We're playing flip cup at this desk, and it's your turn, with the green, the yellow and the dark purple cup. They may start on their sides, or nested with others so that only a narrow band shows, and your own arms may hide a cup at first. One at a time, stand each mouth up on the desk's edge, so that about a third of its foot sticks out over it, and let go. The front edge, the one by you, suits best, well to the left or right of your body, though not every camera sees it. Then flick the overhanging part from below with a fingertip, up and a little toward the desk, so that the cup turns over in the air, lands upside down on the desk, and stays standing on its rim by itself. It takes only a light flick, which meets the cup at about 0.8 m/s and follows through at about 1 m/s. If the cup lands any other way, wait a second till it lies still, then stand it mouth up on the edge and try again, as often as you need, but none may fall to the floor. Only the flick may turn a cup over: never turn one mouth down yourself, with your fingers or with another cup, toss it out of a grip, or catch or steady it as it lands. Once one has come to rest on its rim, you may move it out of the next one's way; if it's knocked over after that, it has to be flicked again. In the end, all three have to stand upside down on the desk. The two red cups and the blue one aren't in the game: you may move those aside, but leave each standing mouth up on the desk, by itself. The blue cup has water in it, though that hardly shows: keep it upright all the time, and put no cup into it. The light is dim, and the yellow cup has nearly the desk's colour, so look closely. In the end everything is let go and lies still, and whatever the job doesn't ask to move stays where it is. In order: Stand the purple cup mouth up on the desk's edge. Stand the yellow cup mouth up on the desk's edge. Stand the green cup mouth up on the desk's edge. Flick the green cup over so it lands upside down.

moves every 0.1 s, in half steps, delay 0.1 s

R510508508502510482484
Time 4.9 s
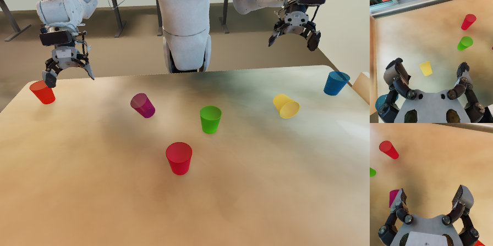C545 R414595383522560423404500473121e388568509 L584582408479555419404501526121e575575530

R520514516504518462484
R530522524504522446490
R530524526502526440500
R528530528504526438500
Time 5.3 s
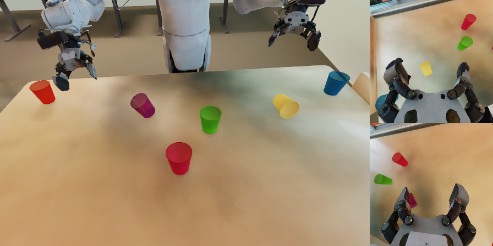C545 R419597386529554421405528484105e395573514 L584582408479555419404501526121e575575530

R528532528506522436500
R528530526508520436500
R528528528510520436500
R528528528516518436500
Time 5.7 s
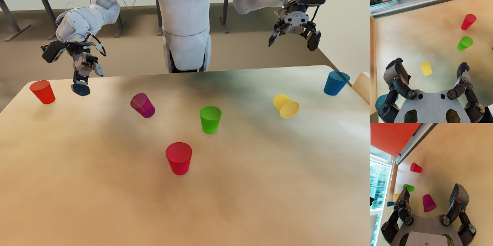C545 R427602391539541418427568499105e409578521 L584582408479555419404501526121e575575530

R528530528518516438500
R528528526522514440500
R530528528528514440500
R528524526534516444500
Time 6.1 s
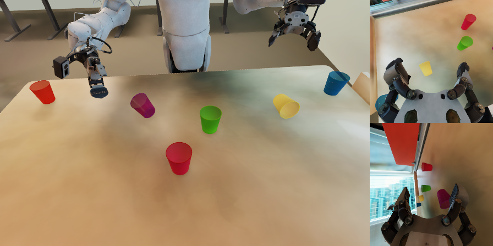C545 R433607397547534419464592518105e420581524 L584582408479555419404501526121e575575530

R528524526538516446500
R530520526540516450500
R530520524544518456500
R528516522546522462500
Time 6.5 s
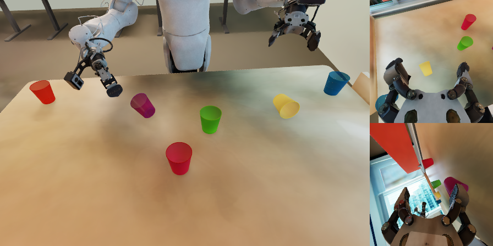C545 R439612402551539424503588547105e429583525 L584582408479555419404501526121e575575530

R526512520548524464500
R526508518550526468500
R524506516550528474500
R526504514550532478500
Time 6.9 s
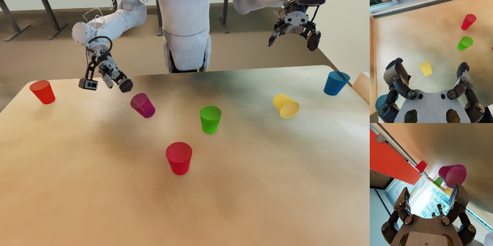C545 R443615406549553431532563571105e437583524 L584582408479555419404501526121e575575530

R532526534566534480500e380480513
R546540552584542476500e438494494
R556544564596546476500e492510472
R562544572602554478500e520518454
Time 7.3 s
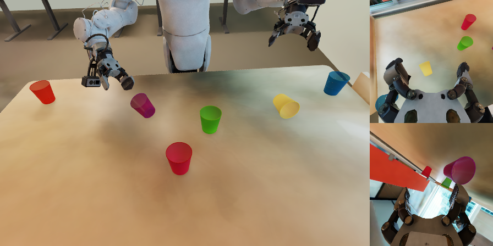C545 R443614403541560431551547572105e428583525 L584582408479555419404501526121e575575530

R570540578608558479500e532524436
R574534582600552480500e526524436
R576530584590542482500e520520438
R568518574568524484500e512514452
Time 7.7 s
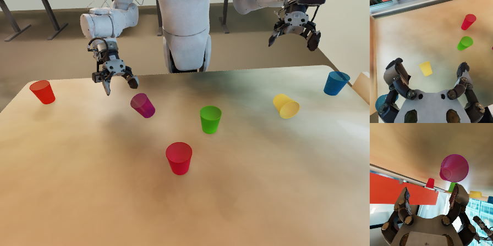C545 R445619406528579445573520565105e430584520 L584582408479555419404501526121e575575530

R552504550540510490500e508508470
R520494510510500498500
R502498496
R500498498
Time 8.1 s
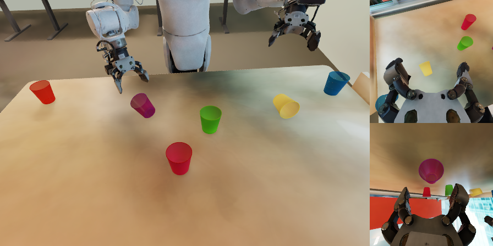C545 R452621414529588463579500562105e431586515 L584582408479555419404501526121e575575530

hold
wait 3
R502514498500500500492
R504528496498500500492
R506544498500500500495e476496508
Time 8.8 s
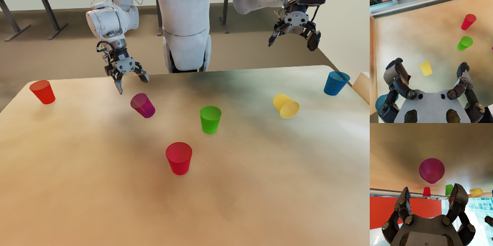C545 R452622413529588462579501562101e430586515 L584582408479555419404501526121e575575530

R508550500e472496506
R504554500
R506552500
R506542502
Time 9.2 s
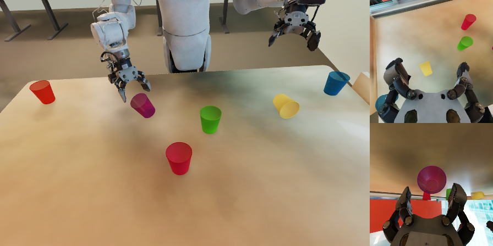C545 R453631412529588462579501561098e428586516 L584582408479555419404501526121e575575530

R504532502502502500500
R504516502
R504508502e492498502
R502502502e490498502
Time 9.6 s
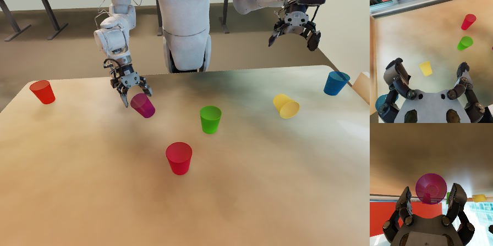C545 R454636412528588462579501561098e428586516 L584582408479555419404501526121e575575530

hold
hold
hold
R500500502500500498460
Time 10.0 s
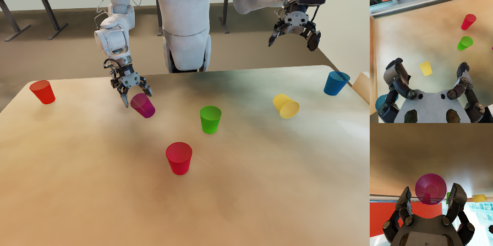C545 R454636412528588462579501561098e427585516 L584582408479555419404501526121e575575530

R500500500500500498460
R498500500500500500469
R500500500500500500478
R498472504500500500478
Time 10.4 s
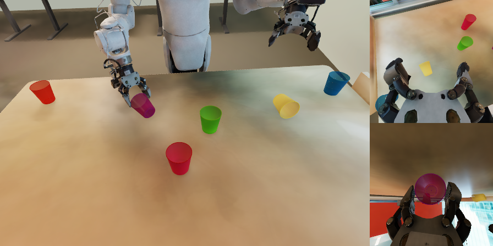C545 R454636412529588462579500561078e426585516 L584582408479555419404501526121e575575530

R496446506500500500478
R488432512494492504490
R482436522490486506490e446484520
R478456530484472514490e422472534
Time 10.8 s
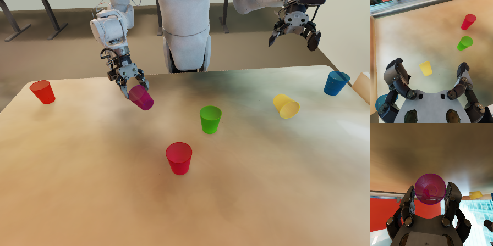C545 R453626414529588462577502564078e424584517 L584582408479555419404501526121e575575530

R478474530478460520490
R480488534476456522490
R476492538476456522490
R472496544478458524490e402426542
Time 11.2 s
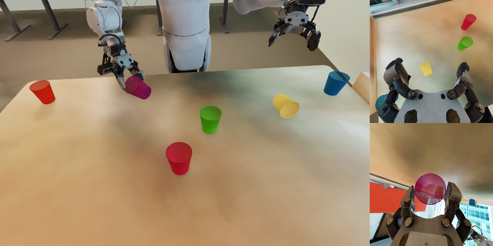C545 R449620419529584455555523580078e409577524 L584582408479555419404501526121e575575530

R470500544478458526490e394412533
R470502548478456528490
R470504550480458528490
R470502550480458528490
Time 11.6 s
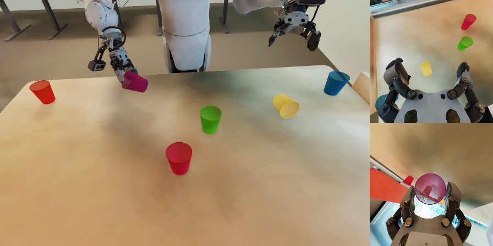C545 R444619427528581449524546586078e391561531 L584582408479555419404501526121e575575530

R472502548480458528490e434394512
R472504550480460528490
R472504552480460528490
R472504552480460530490
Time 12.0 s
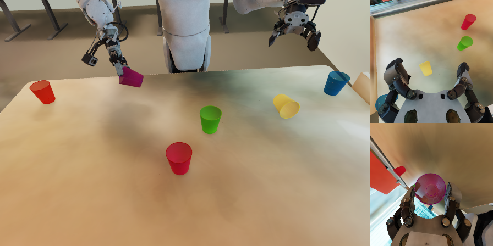C545 R438619435528577443488562578078e380541534 L584582408479555419404501526121e575575530

R474504552480460532490
R476504554480462532490
R476504554482464532490e518450540
R476504554482464532490e528460550
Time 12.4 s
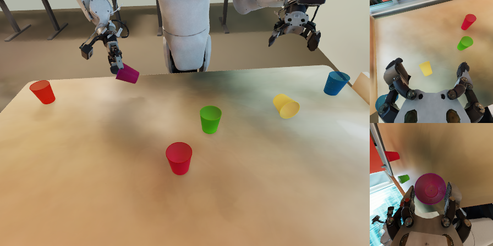C545 R433619444528573438453567558078e377527537 L584582408479555419404501526121e575575530

R472502548480468532490
R472504550480468532490
R472504552480466534490e564480572
R470504552480468536490e588490588
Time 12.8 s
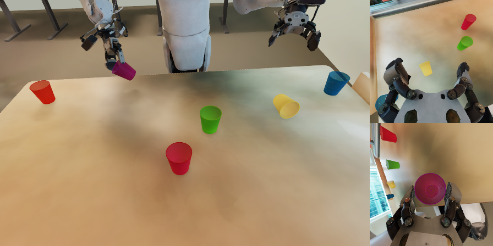C545 R429619454528569433426560530078e383519546 L584582408479555419404501526121e575575530

R468502546478472536490
R470500544478472534490
R470502548480472536490e588496556
R468502546478474538490e588498550
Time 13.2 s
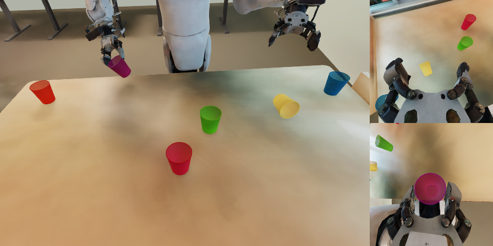C545 R424619462528565429410544505078e396517558 L584582408479555419404501526121e575575530

R466498542478474538490
R468500540478474538490
R470504542478474540490e556504520
R480518532488484526490e554524518
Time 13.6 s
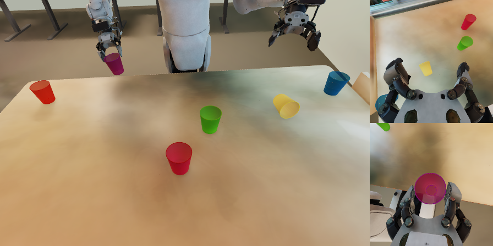C545 R418619472526559424404512476078e410517566 L584582408479555419404501526121e575575530

R484528516494496510490
R492516500
R498506500e514514504
Re514508504
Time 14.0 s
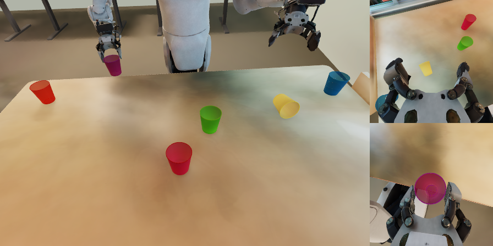C545 R416622475525558423404503471078e416520568 L584582408479555419404501526121e575575530

R498500496
hold
hold
hold
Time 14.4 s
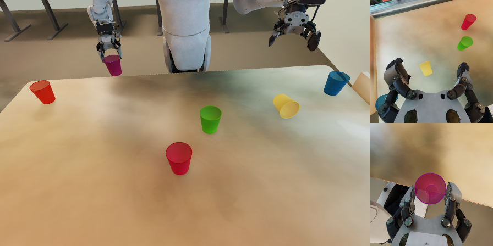C545 R416622475525558422404503471078e418521568 L584582408479555419404501526121e575575530

hold
R500512504502500504490
R500522508504500506490
R500524508e534528506
R500518502e540534506
R494512496
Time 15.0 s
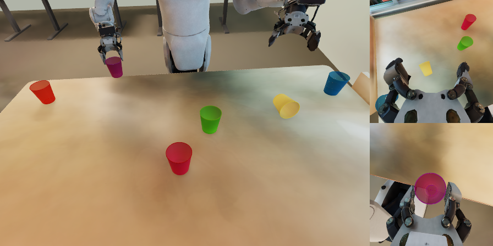C545 R416626476524560424405501470078e420524568 L584582408479555419404501526121e575575530

R496508498
R498506502e518514502
R498506504e518510502
R498504504
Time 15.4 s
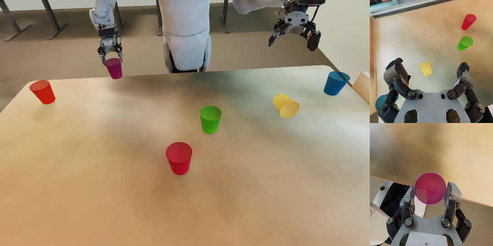C545 R416627475524559423404501471078e424527569 L584582408479555419404501526121e575575530

R498504504
R498506504
R498504504
R498504504
R498504504
R498504504502500500540
R500504504502500500540
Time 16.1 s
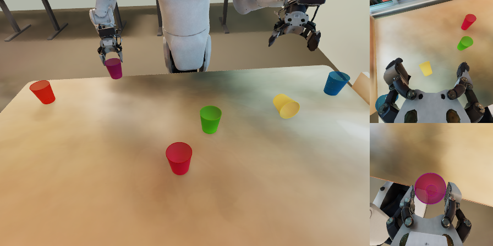C545 R416627475524559423404501471081e425528569 L584582408479555419404501526121e575575530

R498502506500500500535
R498498506500500500515e532512502
R490498538e540500506
R476496562
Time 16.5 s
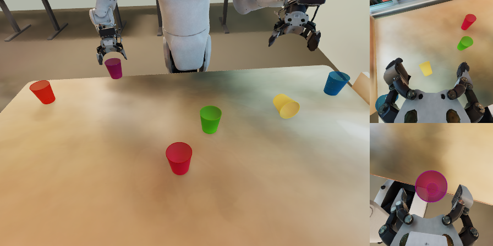C545 R415627477525559423405501470119e427528569 L584582408479555419404501526121e575575530

R480516578504506490500
R490532574506508478500e502508498
R508550542508514462500e490540492
R514562510508520452500
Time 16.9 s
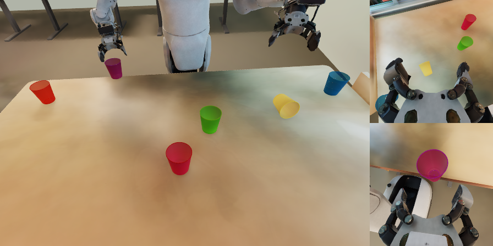C545 R413629489527558423404509473119e430527570 L584582408479555419404501526121e575575530

R526568494508518448500
R528572494510518448500
R530572492514518446500e428554464
R530570492514516446500e416552456
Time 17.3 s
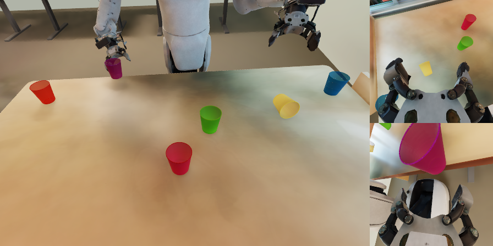C545 R418643490537551422413549491119e423541565 L584582408479555419404501526121e575575530

R534572500516510446500
R534574498518512446500
R524558494514510460500e424546436
R520542498512502472500
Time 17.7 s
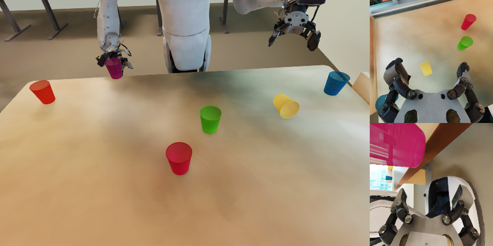C545 R424656489546544423437578507119e410552555 L584582408479555419404501526121e575575530

R514522504508498486500
R508508502
hold
hold
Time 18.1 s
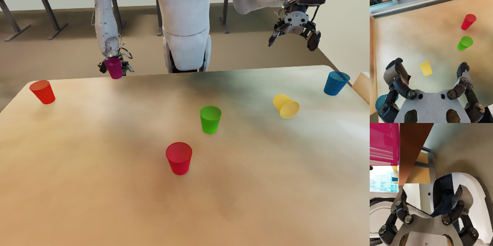C545 R426660490550543425445583510119e401555548 L584582408479555419404501526121e575575530

hold
R502500492e494502494
R508500478496500498500e476504478
R514496466496500496500e456504460
R512500470e442500446
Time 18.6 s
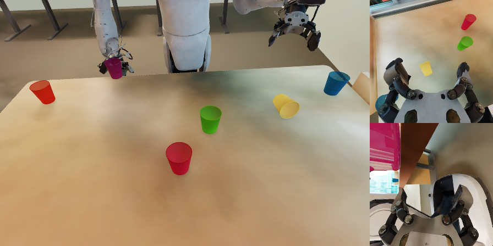C545 R426660487549542424445583510119e398555545 L584582408479555419404501526121e575575530

R506500482e440496444
R500502494502496502500e450494450
R496502500e468492466
Re484494486
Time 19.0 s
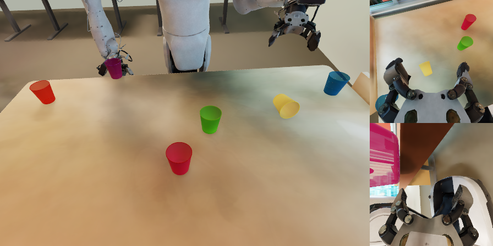C545 R426660483549542424445583510119e389555536 L584582408479555419404501526121e575575530

hold
hold
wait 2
R508364480472512484500
R516228460442526466500
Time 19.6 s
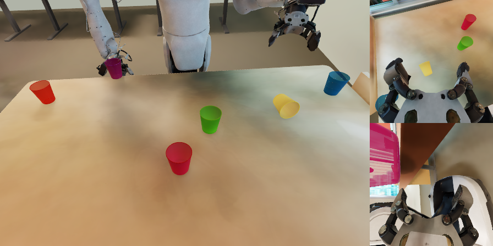C545 R426655481549538421446584507119e387553535 L584582408479555419404501526121e575575530

R546176458418516488500
R568180452406510520500e484386534
R500500500500500500500
R500500500500500500500
